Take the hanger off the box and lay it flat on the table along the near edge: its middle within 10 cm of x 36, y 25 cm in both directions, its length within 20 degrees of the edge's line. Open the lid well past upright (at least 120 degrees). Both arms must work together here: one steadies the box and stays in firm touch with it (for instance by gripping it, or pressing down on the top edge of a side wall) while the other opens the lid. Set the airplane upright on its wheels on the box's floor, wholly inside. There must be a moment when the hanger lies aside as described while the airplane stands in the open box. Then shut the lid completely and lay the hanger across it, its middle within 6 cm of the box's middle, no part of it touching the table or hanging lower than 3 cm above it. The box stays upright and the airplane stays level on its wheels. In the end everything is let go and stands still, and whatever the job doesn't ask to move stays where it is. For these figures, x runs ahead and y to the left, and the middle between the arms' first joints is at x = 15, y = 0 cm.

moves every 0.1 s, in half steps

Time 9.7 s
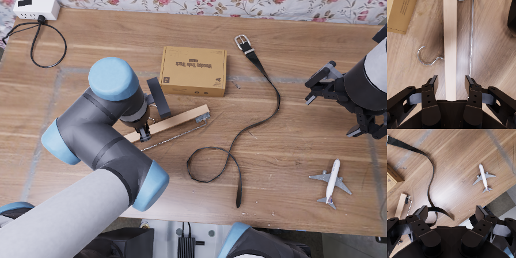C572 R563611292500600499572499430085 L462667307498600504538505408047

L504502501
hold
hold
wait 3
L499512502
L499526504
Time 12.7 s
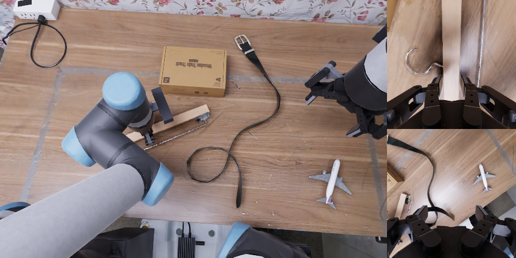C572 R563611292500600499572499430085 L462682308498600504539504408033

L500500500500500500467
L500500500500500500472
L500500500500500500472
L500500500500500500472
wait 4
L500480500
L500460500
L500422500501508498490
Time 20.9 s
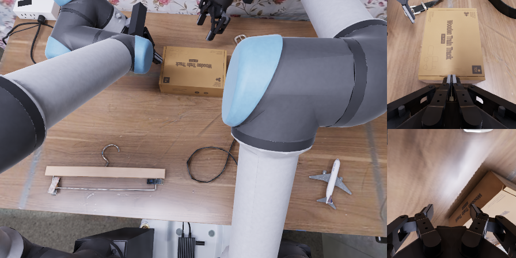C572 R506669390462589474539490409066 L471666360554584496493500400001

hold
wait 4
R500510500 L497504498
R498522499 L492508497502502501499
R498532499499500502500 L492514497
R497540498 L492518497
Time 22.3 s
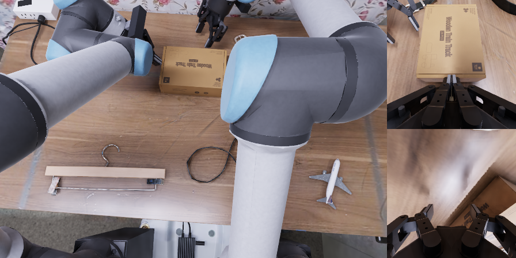C572 R505678389462588473540489409066 L470668360554584496492500400001

R500526497 L498516499
R501516498 L498514499
R500510500 L498514499
R500506500 L498512499
L498512499
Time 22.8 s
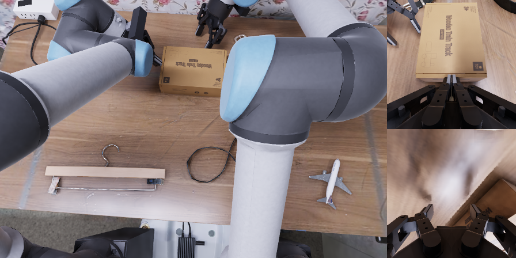C572 R505680389462588473540489409066 L470669360554584496492500400001

L497510498
L498508496
L498508496
L500508497
L498506499
L498506499
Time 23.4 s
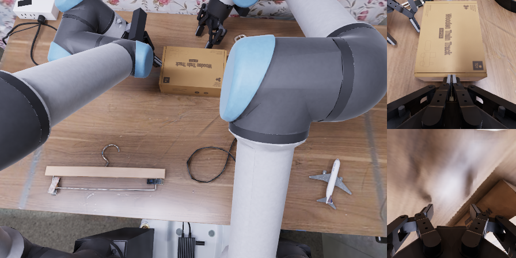C572 R505681389462588472540489409066 L470670360554584496492500400001

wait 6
L500502500
hold
L500504500
L500504500
L500504500
L500504500
L500504500
L500504500
L500504500
L500504500
L500504500
L500504500
L500504500
L500504500
L500504500
L500504500
L500504500
R499502492490498500500 L500504500
R498504482482494502500 L500504500
R496504475482494502500 L500504500
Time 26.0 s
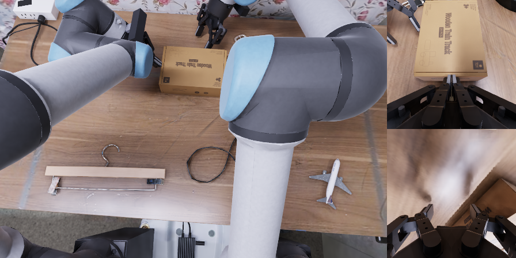C572 R505681388462587470541486410066 L470670360554584496492500400001

R497506470484494501500 L500504500
R497506470489496502500 L500504500
R497506473494496501500 L500504500
R500502480 L500504500
R499496487 L500504500
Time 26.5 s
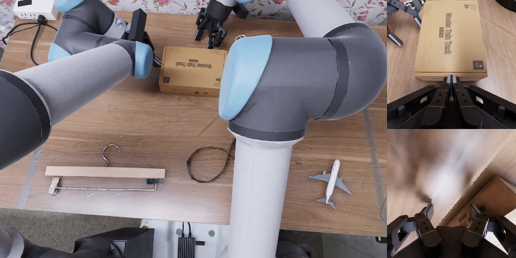C572 R505681384462585464543482411066 L470670360554584496492500400001

R499484492503496502500 L500504500
R498474496505494504500 L501504498
R496460499511490505500 L501504498
R494448501514488508500 L501504498
R494432498517484510500 L500504500
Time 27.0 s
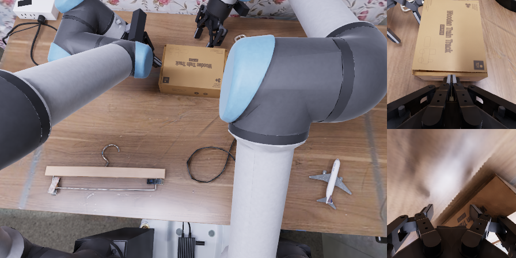C572 R504678384462586466545485412066 L470670360554584496492500400001

R494420495522480511500 L500504500
R491410489525478513500 L500504500
R492402484529476514500 L501504498
R490400476529474514500 L501504498
R491398471532474513500 L501504498
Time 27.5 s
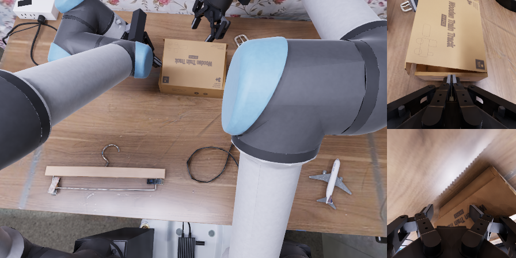C572 R503664383460587473556500417066 L470670360554584496492500400001

R491404464531474512500 L500504500
R492410460529476511500 L500504500
R493424463526480509500 L501504498
R495438466521484508500 L501504498
R505450496510494503500 L501504498
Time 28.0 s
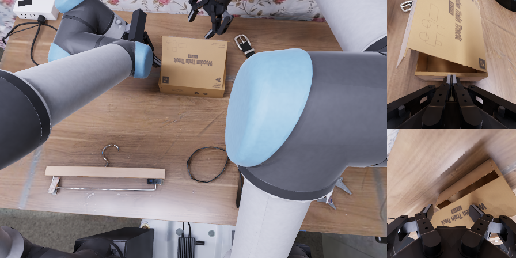C572 R502652378457588480565514425066 L470670360554584496492500400001

R515458523500504497500 L500504500
R524482549493514493500 L501504498
R528504567488520489500 L501504498
R532534572487528488500 L501504498
R532558572485532487500 L501504498
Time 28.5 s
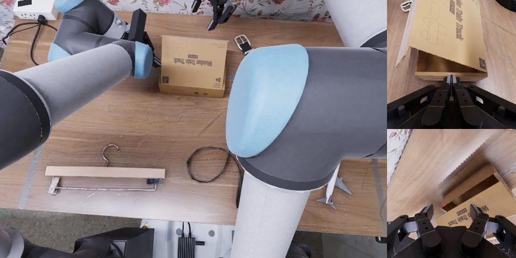C572 R504649385459589481560510421066 L470670360554584496492500400001

R531574562489534487500 L500504500
R530584554494534488500 L500504500
R527590534495524489500 L501504498
R523590516494514491500 L501504498
R517584493487500493500 L501504498
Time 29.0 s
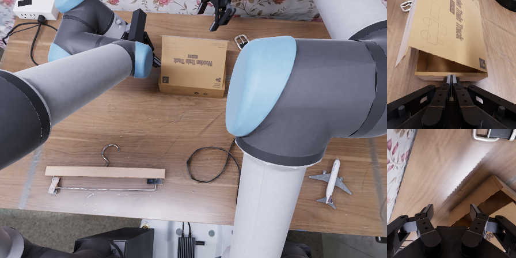C572 R508660392462591483548504413066 L470670360554584496492500400001

R513578475481488496500 L501504498
R507560456470474501500 L501504498
R503544441462464505500 L501504498
R491512441468460507500 L501504498
R477484446476460510500 L500504500
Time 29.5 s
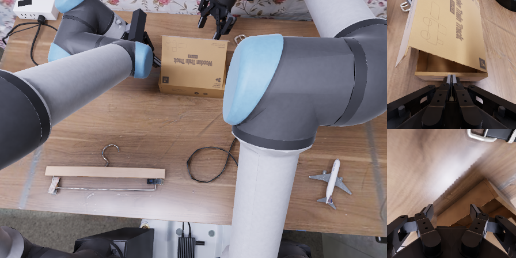C572 R509668386465587466559492420066 L470670360554584496492500400001

R476452451494466508500 L501504498
R481428454508472506500 L501504498
R485406445522476504500 L501504498
R488388435530478502500 L501504498
R488384417537478500500 L501504498
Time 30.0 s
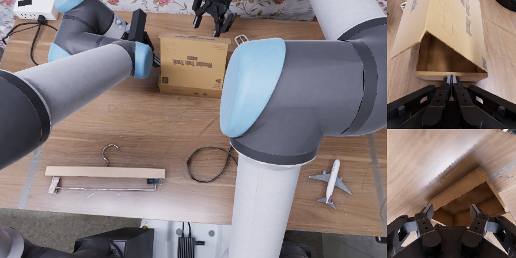C572 R506657378467588465570498429066 L470670360554584496492501400001

R489384406540476499500 L501504498
R488392390541476498500 L501504498
R488402380542474496500 L501504498
R488418370542474496500 L501504498
R488432363544472494500 L501504498
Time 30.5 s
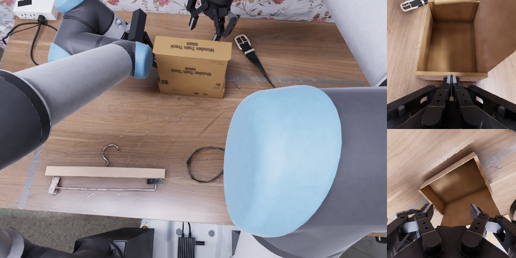C572 R504641362472594480579511439066 L470670360554584496492501400001

R488452356542472493500 L501504498
R487466350541472490500 L501504498
R489484359539474491500 L501504498
R489496371534476490500 L501504498
R492504395527482493500 L501504498
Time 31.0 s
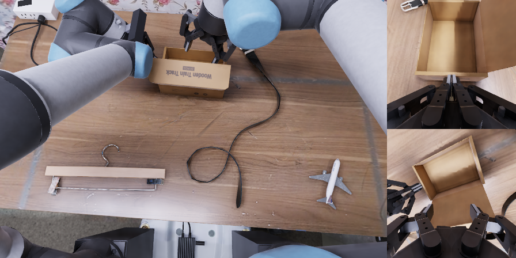C572 R502636342477597496586518453066 L470670360554584496492501400001

R494510416519486494500 L501504498
R497508443512492497500 L501504498
R499506464507494497500 L501504498
R500504480 L501504498
R500502490 L501504498
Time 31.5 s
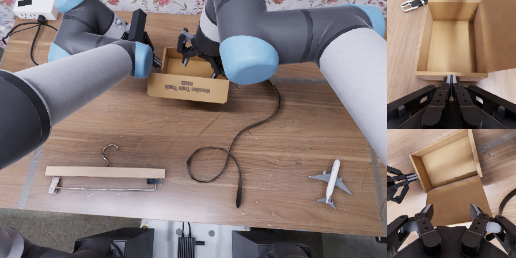C572 R501637333479598501589520458066 L470670360554584496492501400001

R501502496 L501504498
L501504498
L501504498
L501504498
L501504498
L501504498
L501504498
L501504498
L501504498
R514488508 L501504498
R527478514 L501504498
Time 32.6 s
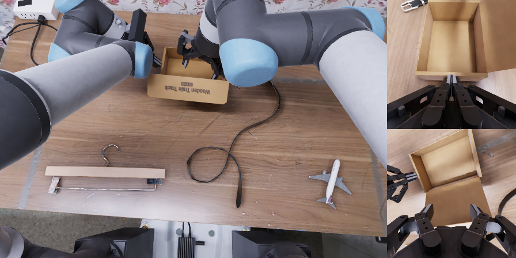C572 R502638333479598502589519459066 L470670360554584496492501400001

R556466508 L501504498
R583456501501502498500 L501504498
R608460467502502494500 L501504498
R626466438504502491500 L501504498
R636476411505502489500 L501504498
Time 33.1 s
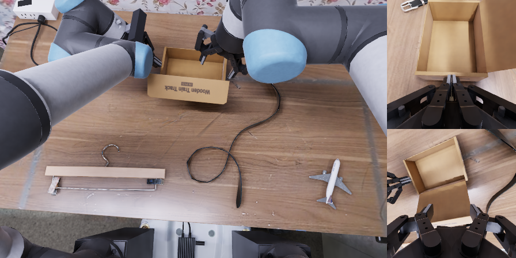C572 R514632331481598503589518459066 L470670360554584496492501400001

R643486394507502487500 L501504498
R645498385507500487500 L501504498
R646510381507500487500 L501504498
R644522379505500486492 L501504498
R643532381505502486492 L501504498
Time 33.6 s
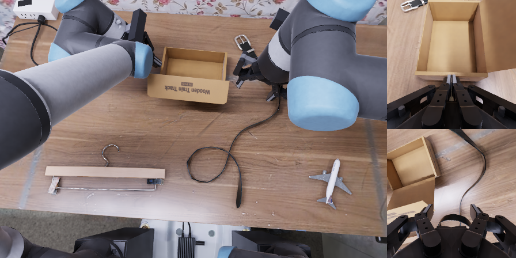C572 R536632314488599507590514459066 L470670360554584496492501400001

R641542380504502488488 L501504498
R640550382504502488488 L501504498
R639554383505502489488 L501504498
R639558383507500487491 L501504498
R638558385507500487489 L501504498
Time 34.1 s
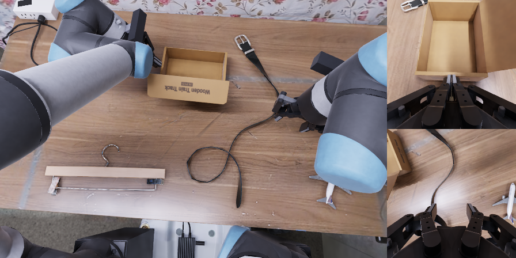C572 R557638297494599509591509459053 L470670360554584496492501400001

R638560385507500487491 L501504498
R638560385507502487489 L501504498
R638560385507502487491 L501504498
R638560385505502486490 L501504498
R635558385505502486492 L501504498
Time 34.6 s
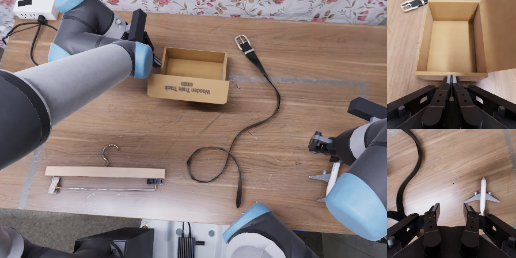C572 R578647280501599513591505459042 L470670360554584496492501400001

R623554394505500489491 L501504498
R614550404505500489493 L501504498
R589540424504500491494 L501504498
R571532440503500492500 L501504498
R545520461 L501504498
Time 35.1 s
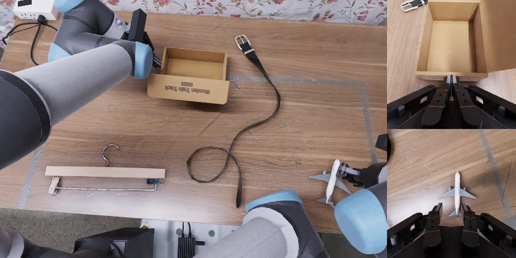C572 R594654267506599515591500459034 L470670360554584496492501400001

R528512476 L501504498
R514508488 L501504498
R506504495 L501504498
R502502497 L501504498
L501504498
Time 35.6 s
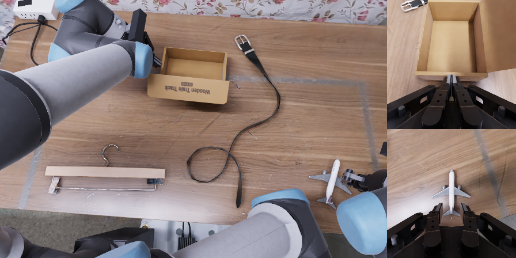C572 R596655264508598516591499459033 L470670360554584496492501400001

L501504498
L501504498
L501504498
L501504498
L501504498
L501504498
L501504498
R505508514 L501504498
R511518525 L501504498
R522534548 L501504498
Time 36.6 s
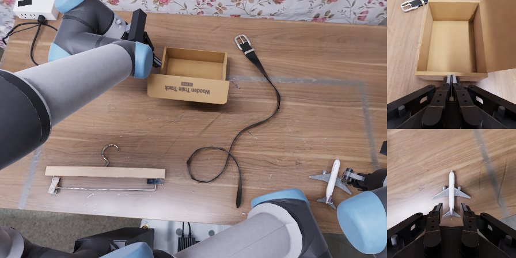C572 R597656266507598516591500459033 L470670360554584496492501400001

R531548567 L501504498
R539566580 L501504498
R540580588 L501504498
R531596569 L501504498
R521608550 L501504498
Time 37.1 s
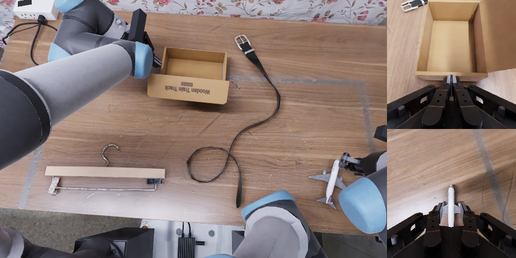C572 R602665276507598516591500459033 L470670360554584496492501400001

R512604528 L501504498
R507596515 L501504498
R503580507 L501504498
R500568503 L501504498
R500546500 L501504498
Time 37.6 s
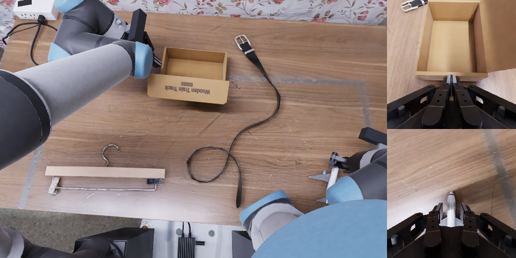C572 R603679279507598516591500459033 L470670360554584496492501400001

R500530500 L501504498
R500516500 L501504498
R500508500 L501504498
R500504500 L501504498
L501504498
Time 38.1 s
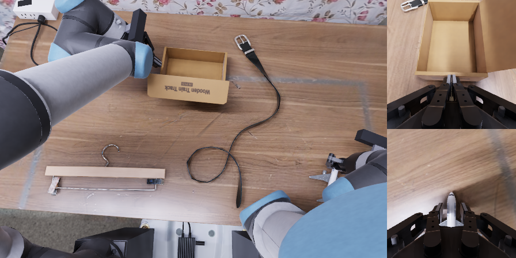C572 R603682279507598516591500459033 L470670360554584496492501400001

L501504498
L501504498
L501504498
L501504498
L501504498
L501504498
L501504498
R500500500500500500467 L501504498
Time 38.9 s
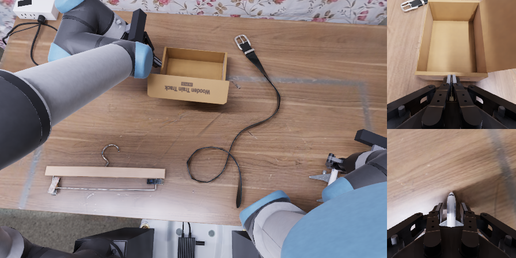C572 R603682279508598516591500459033 L470670360554584496492501400001

R500500500500500500467 L501504498
R500500500500500500467 L501504498
L501504498
R500500500500500500475 L501504498
R500500500500500500484 L501504498
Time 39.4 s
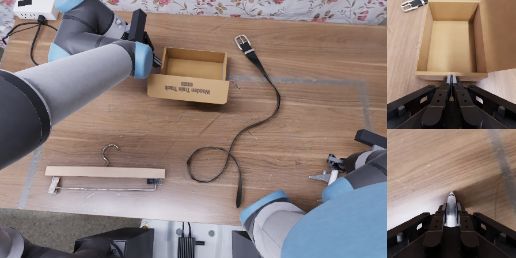C572 R603682279508598516591500459016 L470670360554584496492501400001

R500500500500500500484 L501504498
R500500500500500500484 L501504498
L501504498
L501504498
L501504498
L501504498
R500480500 L501504498
R500460500 L501504498
R502424501 L501504498
R502392501 L501504498
R493370517500510500490 L501504498
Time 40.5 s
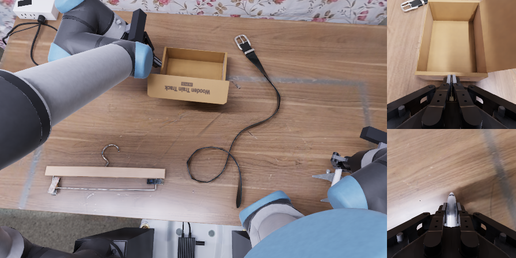C572 R603675279507599515591500459016 L470670360554584496492501400001

R479358532500518500490 L501504498
R454386568500526500490 L501504498
R429418599500530500490 L501504498
R411450626500532500490 L501504498
R399472644501534498490 L501504498
